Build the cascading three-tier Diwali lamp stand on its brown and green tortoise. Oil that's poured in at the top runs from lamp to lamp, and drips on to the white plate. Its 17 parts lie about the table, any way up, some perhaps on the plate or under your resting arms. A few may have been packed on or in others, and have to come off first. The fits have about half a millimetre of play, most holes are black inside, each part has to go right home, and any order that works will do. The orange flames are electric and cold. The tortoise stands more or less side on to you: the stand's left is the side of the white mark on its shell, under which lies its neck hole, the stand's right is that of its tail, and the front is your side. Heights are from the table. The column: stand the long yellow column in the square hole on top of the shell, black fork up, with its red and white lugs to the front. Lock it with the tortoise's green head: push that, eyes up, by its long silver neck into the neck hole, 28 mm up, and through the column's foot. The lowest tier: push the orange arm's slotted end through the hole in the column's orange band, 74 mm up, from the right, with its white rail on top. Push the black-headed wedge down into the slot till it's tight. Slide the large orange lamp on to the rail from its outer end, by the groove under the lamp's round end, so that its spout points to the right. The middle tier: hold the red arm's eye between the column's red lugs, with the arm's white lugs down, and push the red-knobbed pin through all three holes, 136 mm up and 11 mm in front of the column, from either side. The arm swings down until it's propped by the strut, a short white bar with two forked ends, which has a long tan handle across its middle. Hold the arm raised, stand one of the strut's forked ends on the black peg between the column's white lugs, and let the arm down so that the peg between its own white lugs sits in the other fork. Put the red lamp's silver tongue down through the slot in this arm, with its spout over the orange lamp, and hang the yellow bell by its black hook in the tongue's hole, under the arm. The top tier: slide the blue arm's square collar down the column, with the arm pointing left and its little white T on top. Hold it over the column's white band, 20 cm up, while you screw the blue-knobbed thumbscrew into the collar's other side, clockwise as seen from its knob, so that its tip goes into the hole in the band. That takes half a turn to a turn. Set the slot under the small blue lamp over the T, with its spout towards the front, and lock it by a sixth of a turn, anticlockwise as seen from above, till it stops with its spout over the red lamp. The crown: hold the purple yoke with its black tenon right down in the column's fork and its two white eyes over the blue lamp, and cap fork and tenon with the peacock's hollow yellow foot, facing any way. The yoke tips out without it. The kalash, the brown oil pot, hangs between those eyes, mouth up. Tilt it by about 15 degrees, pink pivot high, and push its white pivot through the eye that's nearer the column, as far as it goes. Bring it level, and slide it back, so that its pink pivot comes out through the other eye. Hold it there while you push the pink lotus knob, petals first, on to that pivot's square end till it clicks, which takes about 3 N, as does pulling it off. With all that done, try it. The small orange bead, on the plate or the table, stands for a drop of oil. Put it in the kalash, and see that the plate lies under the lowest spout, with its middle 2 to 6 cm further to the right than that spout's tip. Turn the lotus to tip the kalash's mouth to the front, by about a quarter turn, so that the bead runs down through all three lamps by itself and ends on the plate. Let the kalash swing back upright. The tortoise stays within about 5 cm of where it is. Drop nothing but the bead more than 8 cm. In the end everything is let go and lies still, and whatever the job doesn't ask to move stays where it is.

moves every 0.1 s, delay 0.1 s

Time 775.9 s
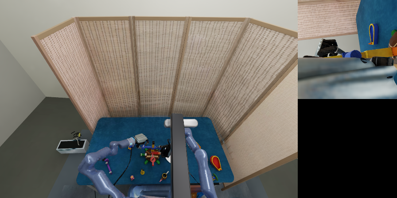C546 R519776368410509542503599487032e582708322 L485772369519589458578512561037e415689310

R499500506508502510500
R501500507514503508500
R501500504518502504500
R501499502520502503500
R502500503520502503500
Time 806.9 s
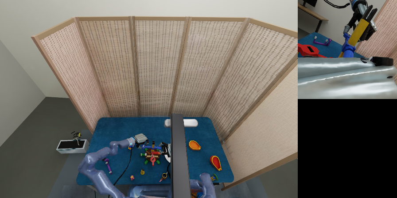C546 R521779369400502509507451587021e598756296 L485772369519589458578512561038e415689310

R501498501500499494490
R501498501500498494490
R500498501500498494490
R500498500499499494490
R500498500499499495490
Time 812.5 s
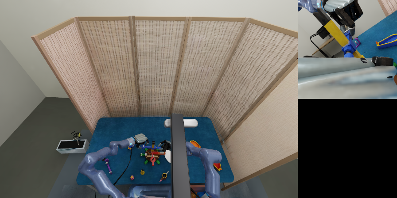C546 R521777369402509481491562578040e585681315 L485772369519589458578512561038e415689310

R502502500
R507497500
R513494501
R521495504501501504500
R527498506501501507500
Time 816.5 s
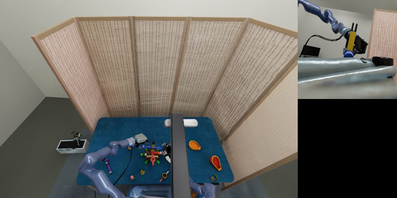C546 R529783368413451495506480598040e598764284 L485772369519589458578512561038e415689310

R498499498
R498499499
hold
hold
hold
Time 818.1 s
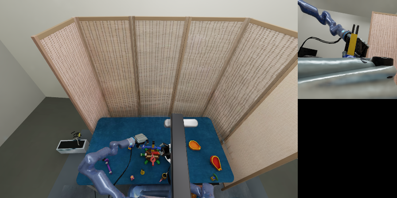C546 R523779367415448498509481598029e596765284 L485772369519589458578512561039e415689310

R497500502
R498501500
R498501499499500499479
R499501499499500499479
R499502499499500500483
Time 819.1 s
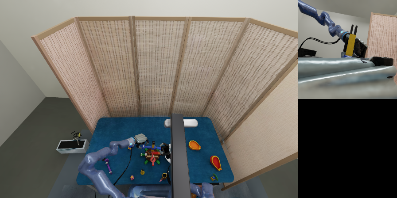C546 R523779368415447498510481598022e595765284 L485772369519589458579512561039e415689310

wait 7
R499499500500499497490
R500498501500497495490
R501498501499496495490
R501497501500497495490
R501497501500497495490
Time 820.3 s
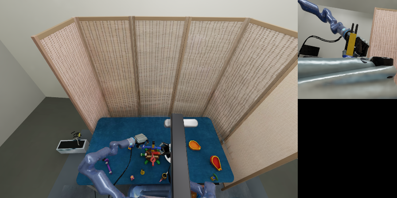C546 R523778368412452496506480598022e599763285 L485772369519589458579512561039e415689310

R501497501500497495490e513488510
R501497502500497495490e512487511
R501496502500497495490
R500497501500499497490
R500498501
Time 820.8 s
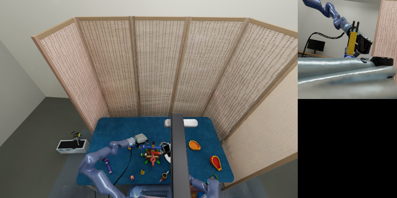C546 R523777368408462491499480598022e605758288 L485772369519589458579512561039e415689310

hold
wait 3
R499499501
R498499500
R498499500
R500500500
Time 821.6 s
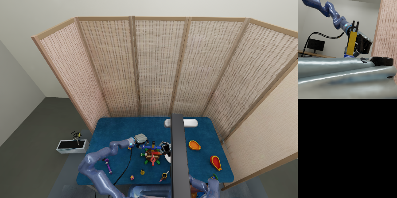C546 R523777369408462491499480598022e605758288 L485772369519589458579512561039e415689310

hold
hold
hold
R499499500492500500490
R499499501484499500490
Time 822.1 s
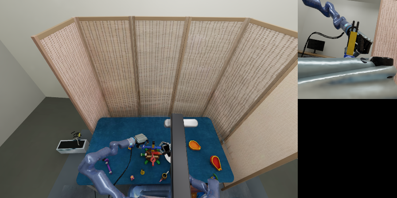C546 R523777369408462492499482598022e605758288 L485772369519589458578512561039e415689310

R500500500500500500490
R500500500500500500490
hold
R500500500496499501490
hold
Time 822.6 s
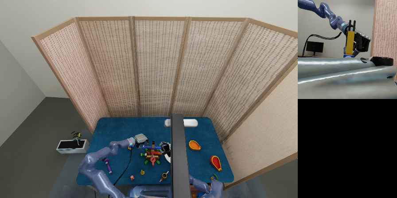C546 R523777369408462495499490599022e608757286 L485772369519589458578512561039e415689310

hold
hold
L500501500500500499490
hold
L500502500500500498490
L500502500500500497490
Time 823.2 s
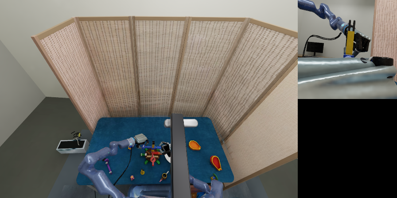C546 R523777369408462495499490599022e608757286 L485772369519589458579512561039e415689310

L499501500
L500499500
L500498500
L499497501
L500497501
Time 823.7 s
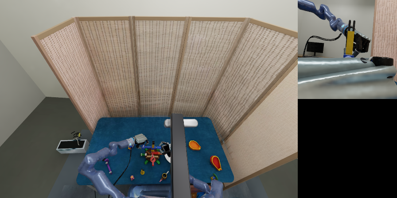C546 R522777369408462495498490599022e608757286 L484773369521588458579510561039e414690310

L500497501
L500498501
L501498501
L501498501
L500498501
L500498501
L501498501
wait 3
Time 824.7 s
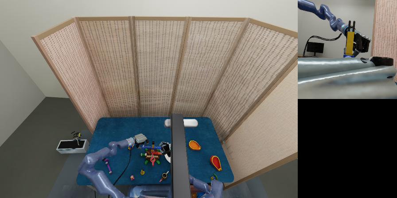C546 R522777369408462495498490599022e608757286 L484772369521588458579510561039e415690310

R500499500 L500499500
R500497499 L500498500
R500498499
hold
hold
hold
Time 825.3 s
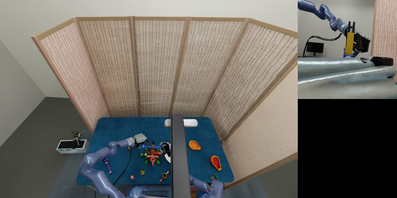C546 R522776369408462495499490599022e609757286 L484772369522588458579510561039e414690310

R500500499500501499490
hold
R499500499500502500490
R499500499500502499490
R499499500
R498499500
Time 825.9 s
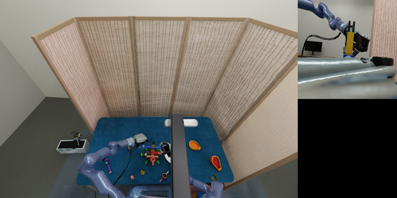C546 R522776369407463497501490599022e608758285 L484772369522588458579510561039e415690310

R497499500
R496499499e499497507
R496499499e499497507
R500500500
R500500500500500500490
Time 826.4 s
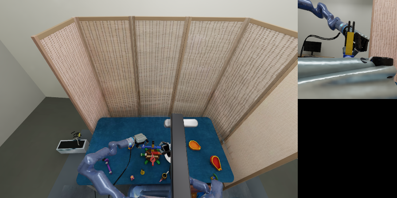C546 R522776369407463498502490600022e608757286 L484772369522588458579510561039e414690310

hold
hold
hold
R499499499492500500490
R499499499484500500490
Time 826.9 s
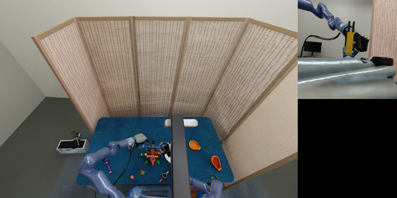C546 R522776369407463498501491600022e608757286 L484772369522588458579510561039e414690310

R500499499479499502490
R500500499478499502490
R499500500478500502490
R499499501479500501490
R498499500480500501490
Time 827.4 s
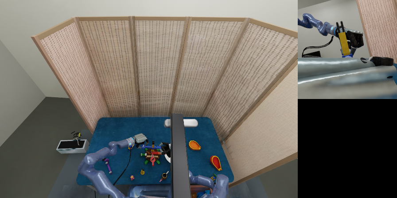C546 R522776369407464510501526596022e616745293 L484772369521588458579510561039e415690310

R498499500480500500490
R499500500488499500490e498464523
R499500499496499500490e498483511
hold
hold
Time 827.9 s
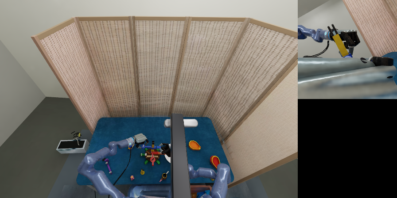C546 R522776369408466518500546589022e616729304 L484772369522588458579510561039e415690310

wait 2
R499499499493500500490
R499499499485499500490
R498499499484497498490e447399537
R498499499485496496490
R498499499485496497490
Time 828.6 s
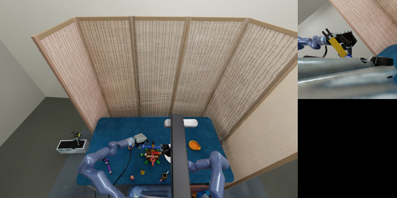C546 R522776369409468525500562578022e604702315 L484772369522588458579510561039e415690310

R498500499483498499490
R498500499482498499490
R498500499482498500490
R498500498482498500490
R498500498482499500490
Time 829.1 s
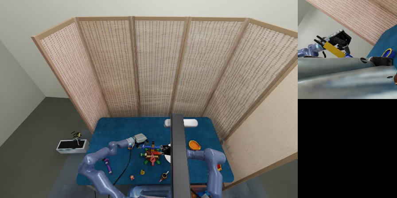C546 R522776370407479531499584554021e591684315 L484772369521588458579510561039e415690310

R498500498482499500490
R498500498482499501490
R498500498482499501490e503517507
R498501498481499501490e503523509
R498500498490498500490
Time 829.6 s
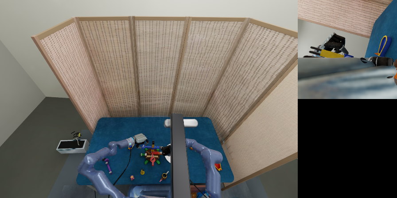C546 R522776370407490536499597524021e588686317 L484772369521588458579510561039e415690310

R498500497496499500490
R498500498
R498500499
R498500499
R498500499
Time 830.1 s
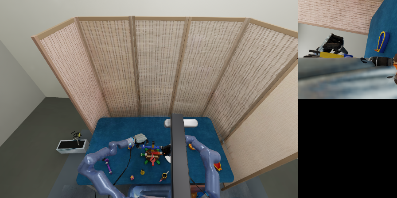C546 R522776370407493536499598518022e588689318 L484772369521588458579510561039e415690310

R498500499
R498500499
R498500499500500501529
R498500499500500501529
R498500499500500501519
R502500501500500500505
R502500501
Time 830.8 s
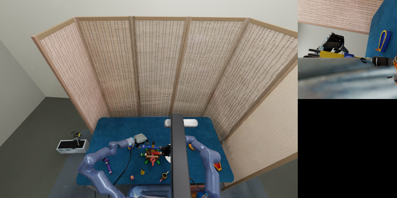C546 R521776369407492535498598518039e588690318 L484772369522588458579510561039e415690310

hold
hold
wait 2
R499500500503500505500
R498500501506500511500
R500501502512502509500
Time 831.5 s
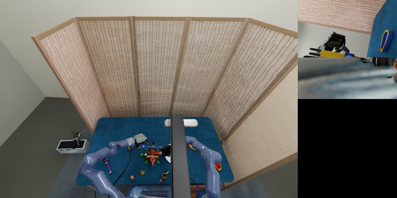C546 R521776368407486534493598521039e591691318 L485772369522588458579510561039e415690310

R501500503517504505500e529506491
R501499502520504502500e525505491
R501498504522502502500
R500499502521502502500
R501500502520504502500
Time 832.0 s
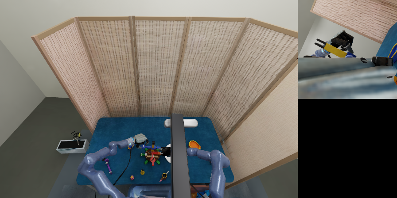C546 R521777368410469530487586549039e602695315 L485772369522588458579510561039e415690310

R501501500520504502500
R501500502520504503500
R501500502519504503500
R501500501519504502500
R501500500519505502500
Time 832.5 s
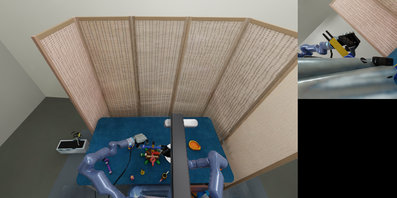C546 R520777368413456523487564576039e602705316 L485772369522588458579510561039e415690310

R501501500519505503500
R501501500519505503500
R501501500519505503500
R500500500519505502500
R500501499519505502500
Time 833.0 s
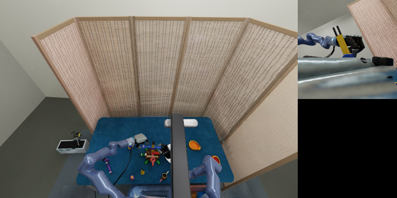C546 R521778368416447513492535593039e601725315 L485772369522588458579510561039e415690310

R500500499519505501500
R500500498519504500500
R500499499519504500500
R500500499519505500500
R499501498519505501500
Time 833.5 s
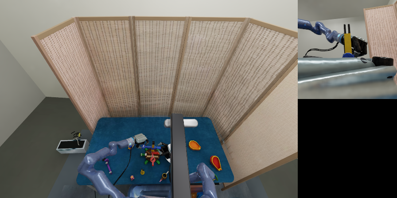C546 R521779368417444501500502600039e595744309 L485772369522588458579510561039e415690310

R499501498519504500500
R498500498511502500500
R499499498503501500500
hold
hold
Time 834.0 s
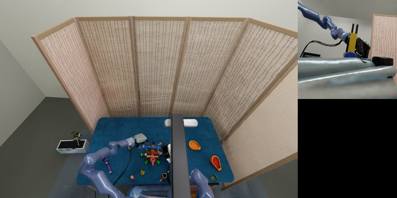C546 R520779367417444494505483598039e587754304 L485772369522588458579510561039e415690310

R501499501
hold
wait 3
R500499500500500499491
R500498500500501497491
R501498500500501496490
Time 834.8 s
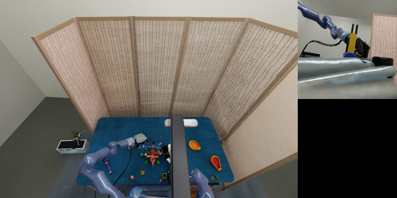C546 R520779368417445495505483598038e587753304 L485772369522588458579510561039e415690310

R500498500500501496494
R500498500500501496500
R500497500499501496500
R501497500499502496500
R500498501500502496500
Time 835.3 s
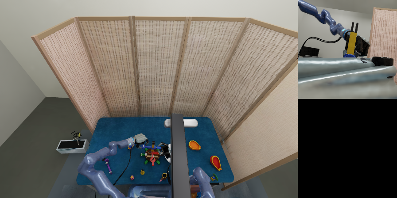C546 R521778368413452497506483598030e590751306 L485772369522588458579510561039e415690310

R498499502500500498493
R497498502500500500493
R497499501
R497501500
R498501500500499499479
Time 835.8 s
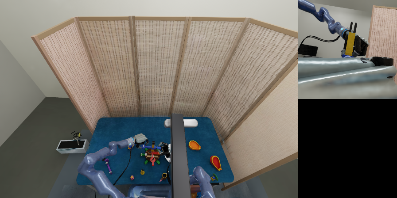C546 R520777368412453498508482598024e590749307 L485772369522588458579510561039e415690310

R499501500499499499479
R499501499499499500483
R498501499500500500484
R498500499500500500484
hold
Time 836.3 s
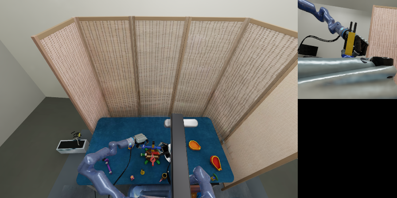C546 R520777369412453498507482598021e590749307 L485772369522588458579510561039e415690310

hold
hold
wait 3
R500500500500499498490
R500500500500499497490
R500500500500498497490
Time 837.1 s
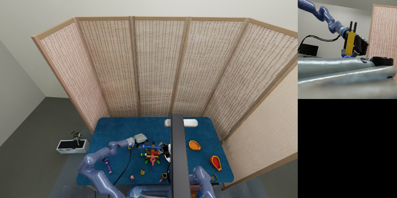C546 R520777369411455498507483598021e591749307 L485772369522588458579510561039e415690310

R500500500500498497490
R500500500500499497490
R500500500500499497490
R499500500500499497490
R499500500500499497490
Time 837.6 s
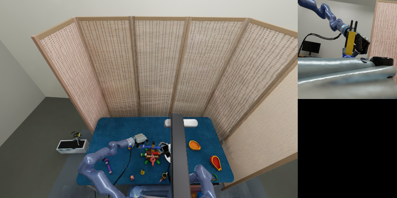C546 R520777369409459496504482598021e592746309 L485772369522588458579510561039e415690310

R498500500
R497500500
R498501500
R500500500
hold
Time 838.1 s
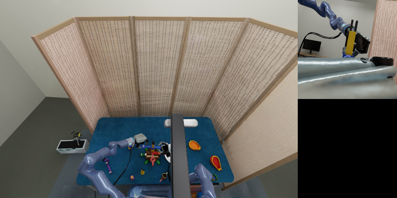C546 R520777369408461496503482598021e593745309 L484772369522588458579510561039e415690310

hold
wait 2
R499500500492500500490
R499500500484500501490
R499500500480499501490
R499500500480499500490
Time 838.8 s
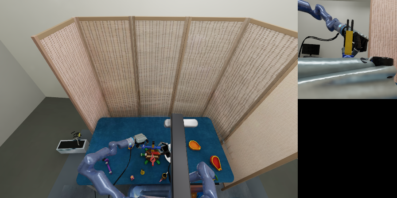C546 R520777369408460500503493600021e595741311 L484772369522588458579510561039e415690310

R499500500480499500490
R499500500479499501490
R499500500479499500490
R499500500480499500490e508465504
R499500500480500500490e505464503
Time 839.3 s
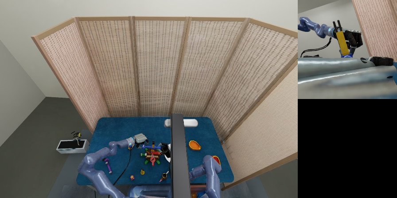C546 R520777369408463514501532595021e601721316 L484772369522588458579510561039e415690310

R499500500479500501490
R499500500479499501490
R499500500479499501490
R499500500479499501490e469444503
R499500500480499500490
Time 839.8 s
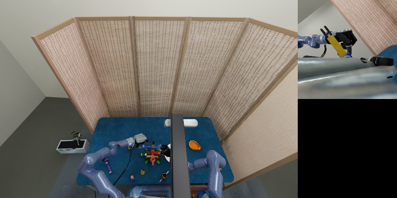C546 R520777369409468527500564577021e600701317 L484772369522588458579510561039e415690310

R499500499490497497490
R499500499497499499490
hold
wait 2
R499500499491500501490
R500499499483500501490
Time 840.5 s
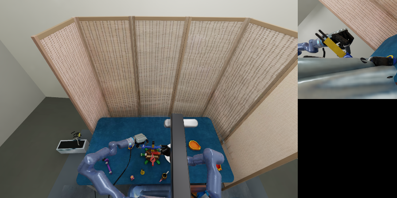C546 R520777369408473530500575566021e592689317 L484772369522588458579510561039e415690310

R500499499481499500490
R499499499481498500490
R499499499480499500490
R499499499479499500490
R499499499480499500490e502515506
